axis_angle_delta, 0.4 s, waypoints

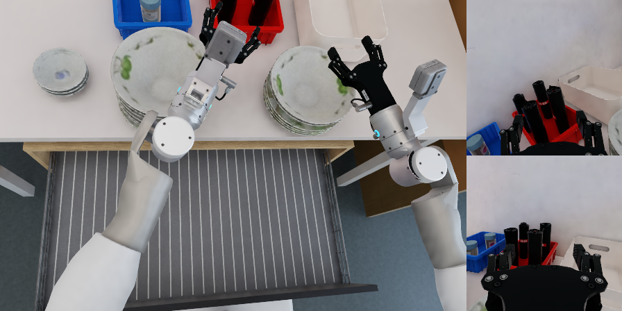R 546 -142 220, 93 37 5, 37 -93 3, 72. L 577 82 232, 90 -44 4, -43 -88 -20, 72. Camera 150 195 728, 32 -18 -93, -5 -98 17

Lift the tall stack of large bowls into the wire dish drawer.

right position: -0.3 1.4 -0.4; rotation: 0.52 0.85 0.07 5.2
left position: -0.7 2.2 0.0; rotation: -0.64 0.76 0.07 4.3
